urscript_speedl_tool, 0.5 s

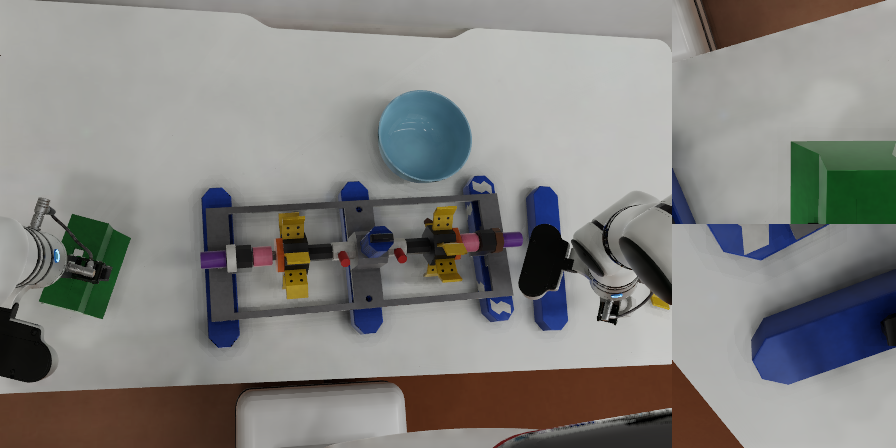R 561 806 95, 55 83 -10, 29 -8 95, 22. L -195 762 120, 3 99 13, -97 0 24, 46. Camera 892, 16 96 23, 99 -17 0

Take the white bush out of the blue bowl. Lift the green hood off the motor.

speedl(in_tool([-0.033, -0.033, 0.078, 0.04, -0.24, -0.15]), a=5) # right
rq_move(255) # right
speedl(in_tool([0.035, 0.091, 0.049, -0.04, -0.02, -0.30]), a=5) # left
rq_move(253) # left
